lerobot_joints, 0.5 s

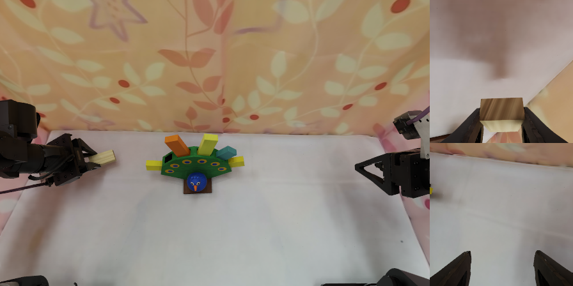R joints -19 56 47 -57 -30 -23, 228 -301 191, 50 35 -79, 25 -93 -26, 49. L joints 11 87 41 -23 22 -101, 308 308 68, 40 -29 -87, 89 36 29, 29. Camera 53 3 574, 52 -1 -86, -1 -100 0
{"right_j1.pos": -18.9, "right_j2.pos": 55.7, "right_j3.pos": 46.5, "right_j4.pos": -56.7, "right_j5.pos": -29.5, "right_j6.pos": -22.9, "right_grip.pos": 55, "left_j1.pos": 11.1, "left_j2.pos": 86.8, "left_j3.pos": 41.1, "left_j4.pos": -23.1, "left_j5.pos": 21.5, "left_j6.pos": -101.3, "left_grip.pos": 32}

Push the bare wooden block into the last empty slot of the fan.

{"right_j1.pos": -18.9, "right_j2.pos": 55.7, "right_j3.pos": 46.5, "right_j4.pos": -56.7, "right_j5.pos": -29.5, "right_j6.pos": -22.9, "right_grip.pos": 56, "left_j1.pos": -10.0, "left_j2.pos": 62.8, "left_j3.pos": 36.9, "left_j4.pos": -20.6, "left_j5.pos": 5.3, "left_j6.pos": -68.8, "left_grip.pos": 0}
